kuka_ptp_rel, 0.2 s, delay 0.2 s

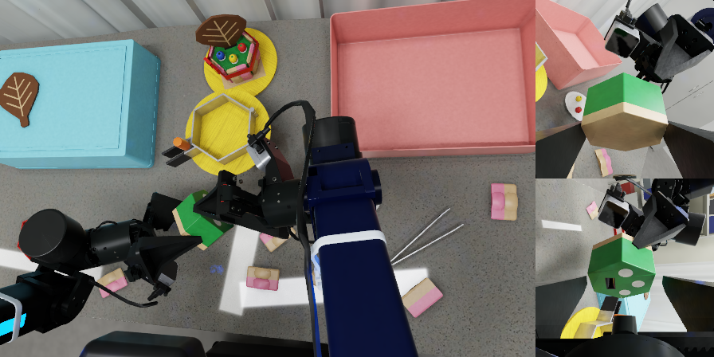R joints 8 116 74 -44 -66 13, 338 -35 214, -12 93 -35, 15 36 92, 83. L joints -15 115 33 64 60 147, 325 10 199, 25 -96 -15, -60 -27 75, 72. Camera 322 -210 726, 13 21 -97, 3 -98 -21

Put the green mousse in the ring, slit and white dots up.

R: PTP_REL {A1 0.74, A2 -0.04, A3 -0.66, A4 2.07, A5 0.08, A6 1.62}
R: GRIP(83.4)
L: GRIP(31.2)
